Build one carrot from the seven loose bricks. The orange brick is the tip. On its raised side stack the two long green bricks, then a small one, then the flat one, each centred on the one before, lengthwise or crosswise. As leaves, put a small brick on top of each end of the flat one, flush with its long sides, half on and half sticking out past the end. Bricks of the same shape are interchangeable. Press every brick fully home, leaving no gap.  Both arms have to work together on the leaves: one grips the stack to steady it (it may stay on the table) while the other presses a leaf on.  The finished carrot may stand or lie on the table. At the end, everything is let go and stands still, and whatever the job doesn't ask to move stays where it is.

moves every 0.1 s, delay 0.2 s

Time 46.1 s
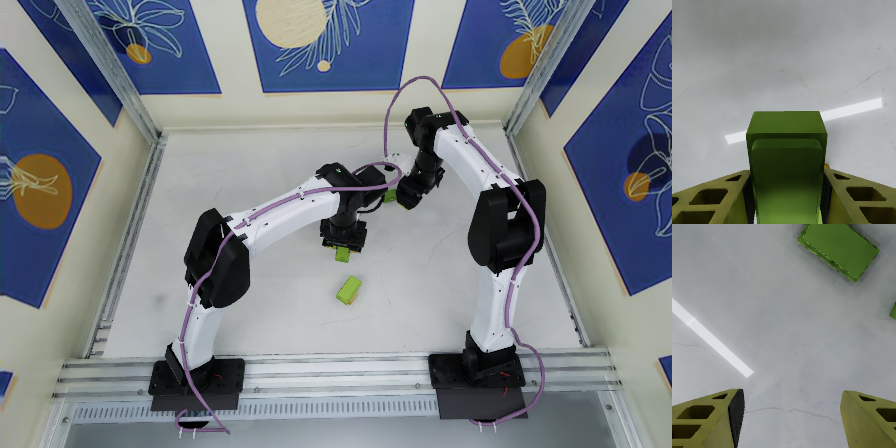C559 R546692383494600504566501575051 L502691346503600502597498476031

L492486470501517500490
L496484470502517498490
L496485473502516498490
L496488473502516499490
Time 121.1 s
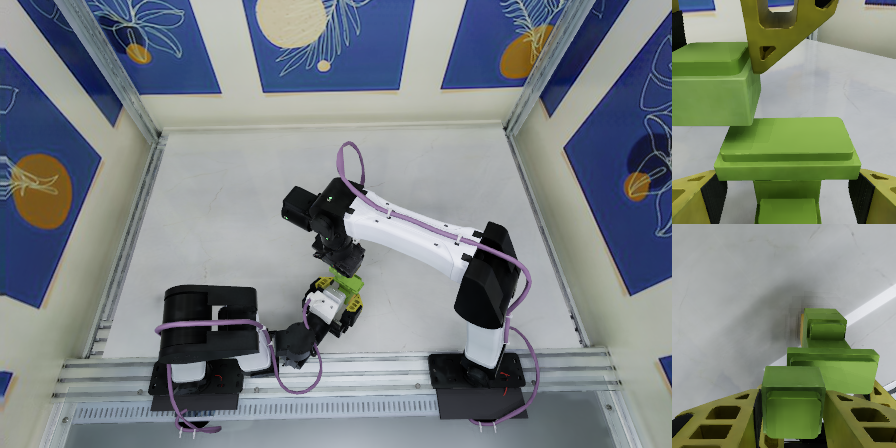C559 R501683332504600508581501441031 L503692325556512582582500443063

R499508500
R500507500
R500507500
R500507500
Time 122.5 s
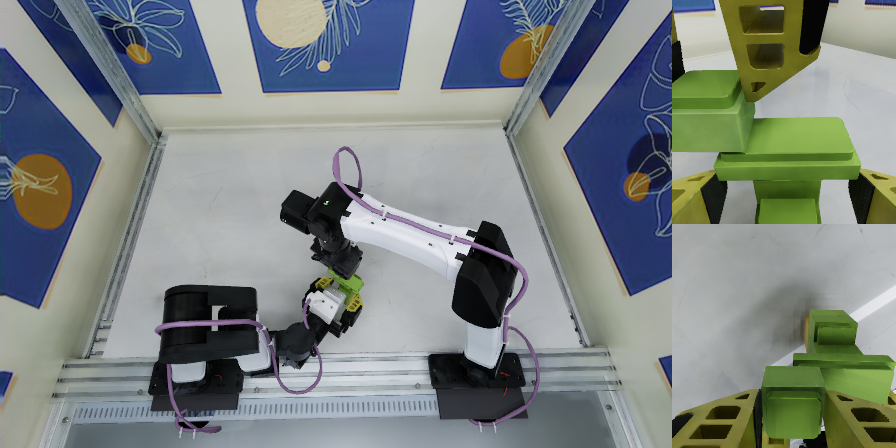C559 R500686332504600508581501441031 L503692325556512582582500443063

hold
R500503500499500499490
R500508500499500498490
R500513500498500496490
R500516500497500495490
R501515500497500496490
R502514499497500496490
R503516498497500495490
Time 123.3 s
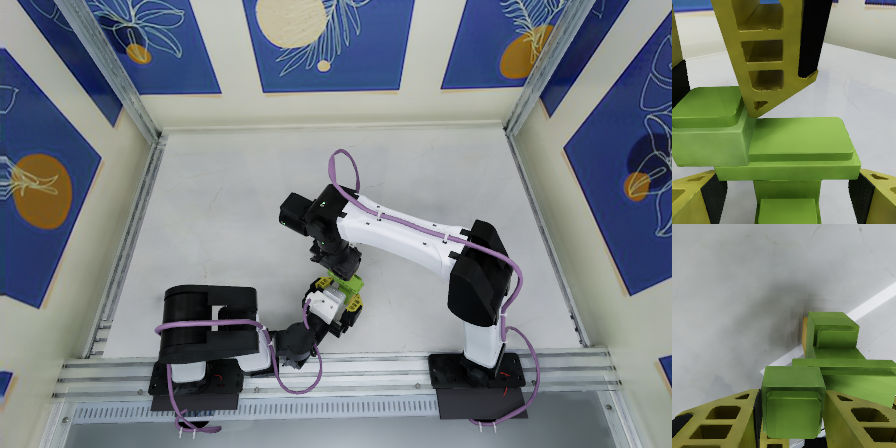C559 R500688332506600507581499441031 L503692325556512582582500443063

R504519497496500494490
R504519497496500494490
R506521495495500493490
R508523494495500493490
R508522494495500493490
R508522494495500493490
R508522494495500493490
R508522494495500493490
R508522494495500493490
R508522494495500493490
R508522494495500493490
R508522494495500493490
R508522494495500493490
R504511497497500496490
R500499500500500500490
R500500500500500500520
R500500500500500500520
R501500500500500500514
hold
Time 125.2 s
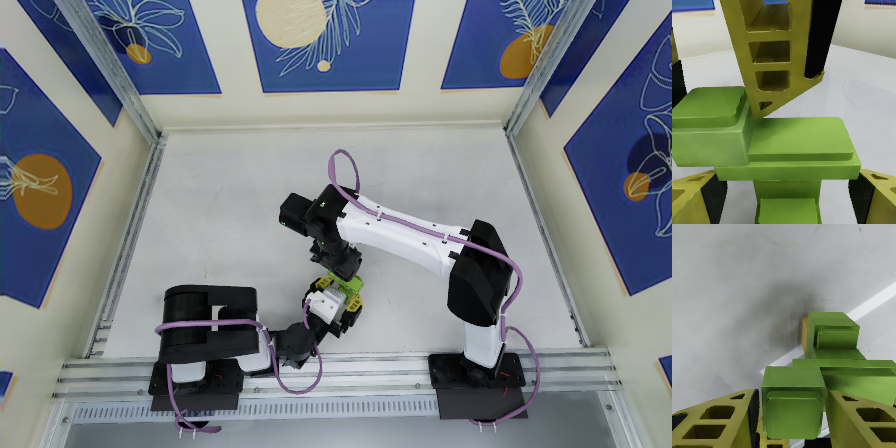C559 R500688332506600507581499441042 L503692325556512582582500443063

hold
R500498500
R500490500501500503500
R500483500503500505500
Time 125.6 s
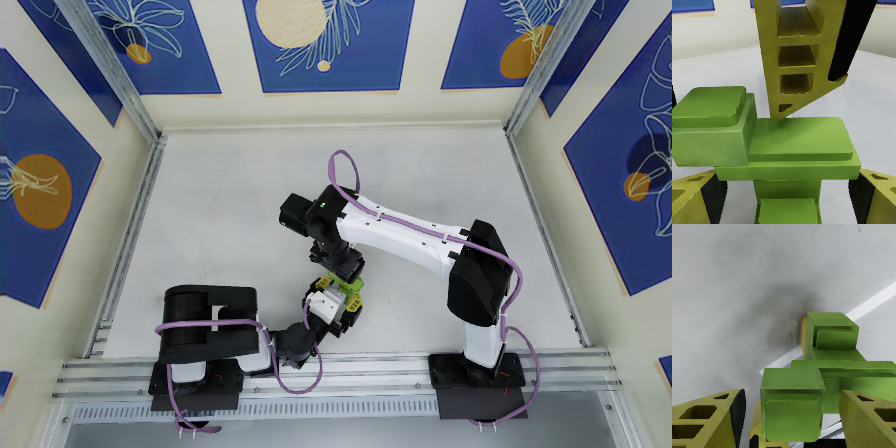C559 R500688332506600506581499441049 L503692325556512582582501443063

R501473500504500508500
R502463499506500510500
R503465513505495509500
R505472526504490507500
R505486538503485503500
R506495545502481502500
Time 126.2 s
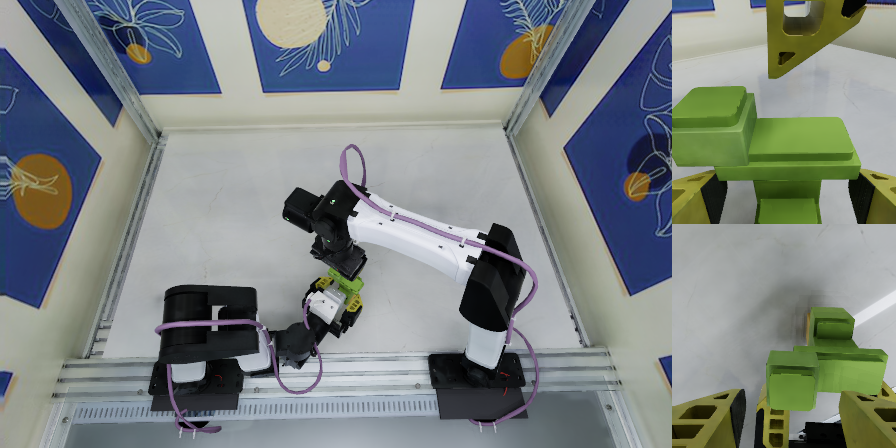C559 R500683332501600510581505442049 L503692325556512582582501443063

R504505544501479500500
R501510544501477500500
R498508546502476501500
R496505547502476503500
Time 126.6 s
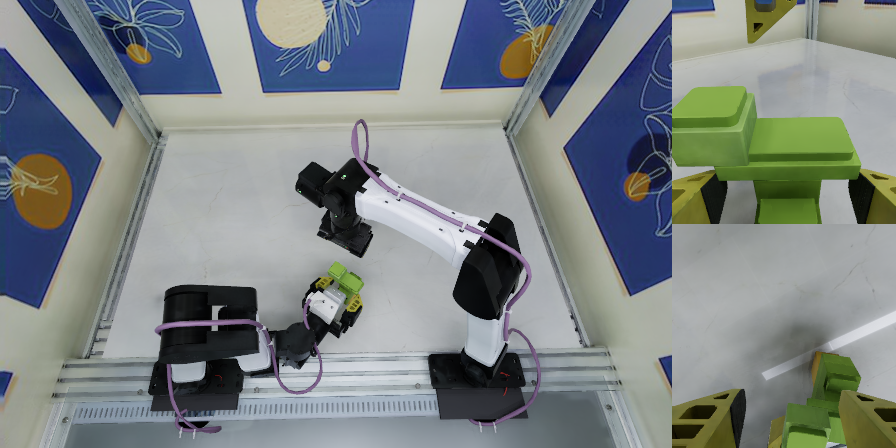C559 R504683345500599511588505454049 L503692325556512582582501443063

R496505548503476503500
R496506547503476503500
R497507546503476503500
R496507547503476503500
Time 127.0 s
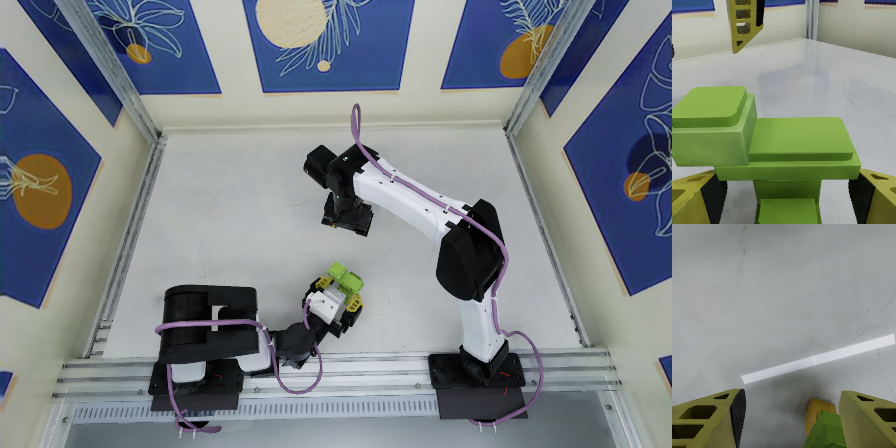C559 R505688359500599511596503471049 L503692325556512582582501443063

R497507548503476503500
R497506548503477503500
R498509547502477502500
R499510543502478502500
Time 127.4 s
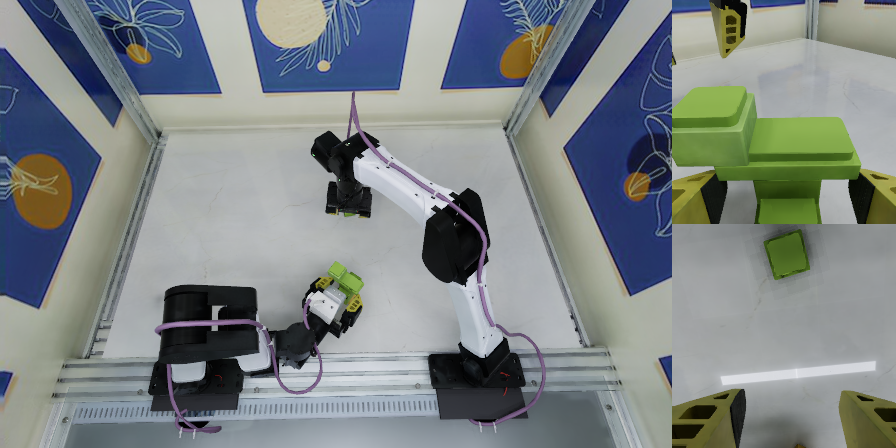C559 R506692373499599513600502490049 L503692325556512582582501443063

R501510535500479501500
R502508525499482500500
R501508515498487500500
R501509507497491501500
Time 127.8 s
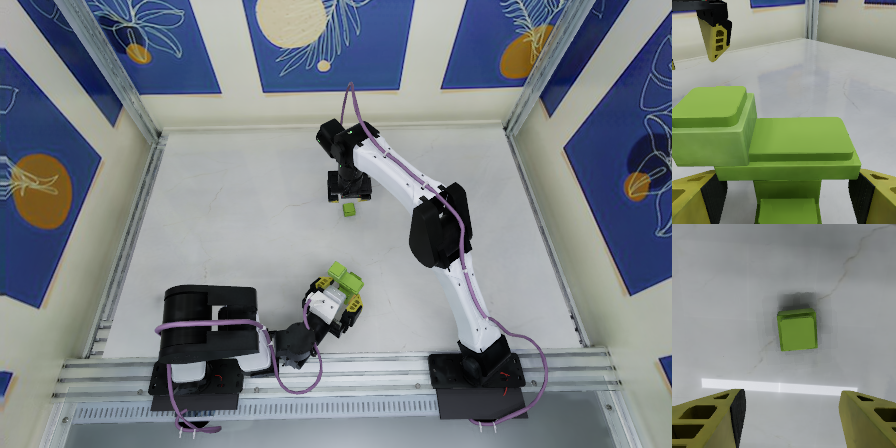C559 R506697387497599515600501508049 L503692325556512582582501443063

R501510503497494501500
R500509504497496502500
R500509505498497502500
R500510505498498502500
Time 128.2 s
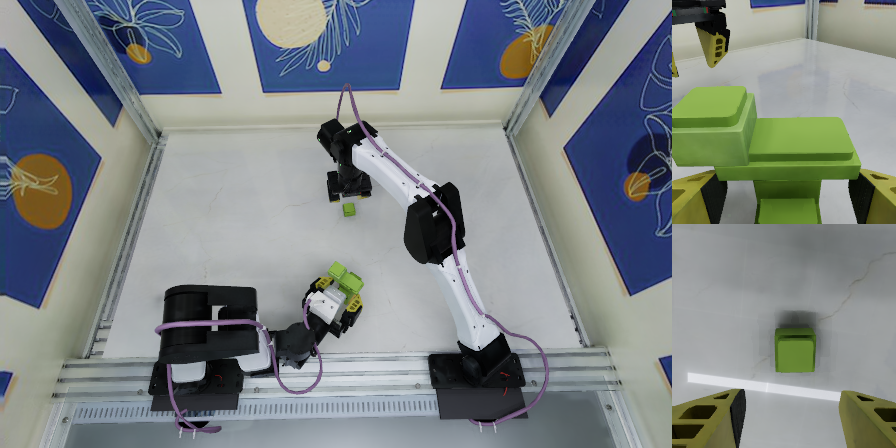C559 R506700389498599514599500516049 L503692325556512582582501443063

R500509506498498502500
R500510507498498503500
R500509507499498503500
R499504508500499503500
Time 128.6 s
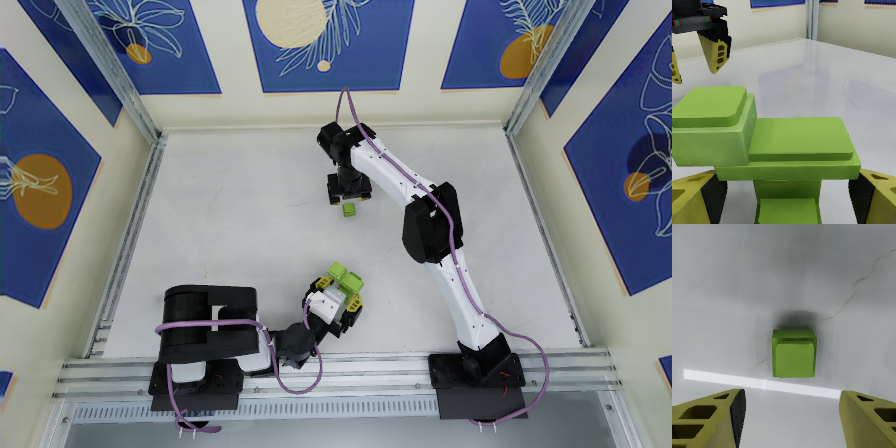C559 R506704389500599512599498517049 L503692325556512582582501443063

R498501507500499504500
R498501506500499503500
R498501506500499503500
R498501506500499503500
R498501506500499504500
R498500506500499504500
R498500506500499503500
